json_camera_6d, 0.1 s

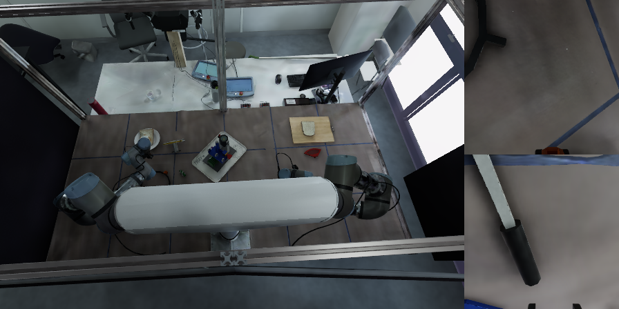R 482 146 1681, 53 8 85, -11 -98 16, 39. L -650 9 1717, -35 25 90, -86 -48 -20, 20. Camera 1651, 0 -42 -91
{"right": {"position": [0.482, 0.146, 1.681], "rotation": [-0.843, 0.179, 0.508, -0.111, -0.981, 0.161], "gripper": 0.039}, "left": {"position": [-0.650, 0.009, 1.717], "rotation": [-0.383, 0.840, -0.385, -0.855, -0.480, -0.196], "gripper": 0.020}}

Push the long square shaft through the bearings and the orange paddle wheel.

{"right": {"position": [0.481, 0.153, 1.682], "rotation": [-0.950, 0.254, 0.183, -0.174, -0.915, 0.365], "gripper": 0.039}, "left": {"position": [-0.650, 0.009, 1.717], "rotation": [-0.383, 0.839, -0.386, -0.855, -0.480, -0.196], "gripper": 0.000}}
